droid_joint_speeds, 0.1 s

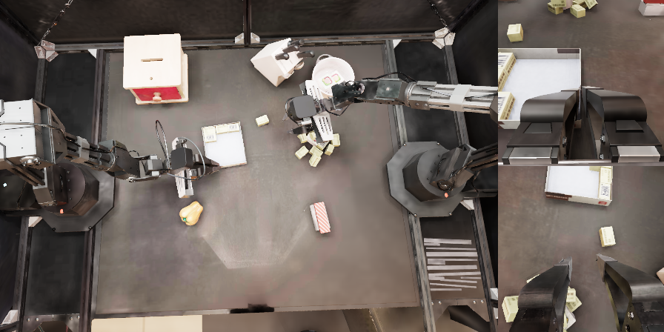R joints -33 -2 43 61 27 -101, 142 -100 88, -6 66 -75, 96 24 13, 27. L joints 10 14 66 4 -53 1, 53 95 28, 10 -90 -42, -99 -11 1, 1. Camera -146 15 917, 22 -1 -98, -4 -100 0

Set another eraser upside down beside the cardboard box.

[-0.44, -0.27, 0.33, 0.05, 0.39, -0.44, 0.57, 0.00, 0.00, 0.00, 0.00, 0.00, 0.00, 1.00]
